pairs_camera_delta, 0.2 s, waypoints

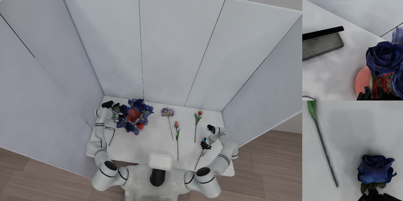R 442 400 1343, -5 58 81, 88 41 -24, 2. L -224 144 1325, 32 19 93, 92 -29 -25, 21. Camera 1361, 1 -53 -85

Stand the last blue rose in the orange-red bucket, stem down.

R: position x=+1 y=-1 z=+0 rotation rx=+0.0 ry=+0.4 rz=-0.2 grip=-2 | L: position x=+0 y=+0 z=+0 rotation rx=+0.0 ry=+0.1 rz=+0.0 grip=-21
